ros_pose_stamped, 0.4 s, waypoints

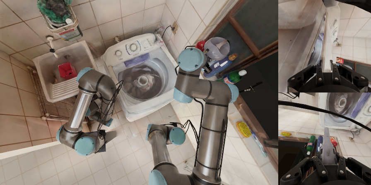R 391 -398 407, 33 -61 -72, 88 47 0, 62. L 397 94 -79, 54 -79 -29, 28 -16 95, 34. Camera 102 -8 993, 24 -7 -97, -10 -99 5
right_pose: {position: {x: 0.3905, y: -0.3983, z: 0.4071}, orientation: {x: 0.476, y: 0.795, z: -0.192, w: 0.322}}
right_gripper: {position: 0.0624}
left_pose: {position: {x: 0.3973, y: 0.0941, z: -0.0794}, orientation: {x: 0.748, y: 0.293, z: 0.135, w: 0.580}}
left_gripper: {position: 0.0344}

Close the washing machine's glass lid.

right_pose: {position: {x: 0.3906, y: -0.3984, z: 0.4071}, orientation: {x: 0.476, y: 0.796, z: -0.192, w: 0.322}}
right_gripper: {position: 0.0221}
left_pose: {position: {x: 0.4200, y: 0.1016, z: -0.0028}, orientation: {x: 0.731, y: 0.362, z: 0.036, w: 0.578}}
left_gripper: {position: 0.0335}
